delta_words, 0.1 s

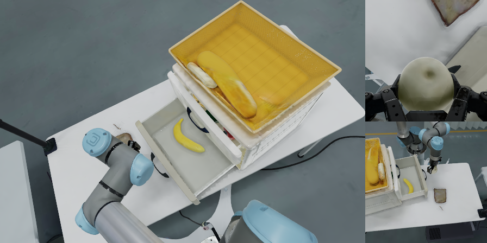R -313 871 211, 2 100 1, 29 -2 96, 72. Camera 1053, -14 91 40, 99 15 0

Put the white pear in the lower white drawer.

R right 65 up 28 away 4 tipaway 1 cw 2 tipright 1 close 40
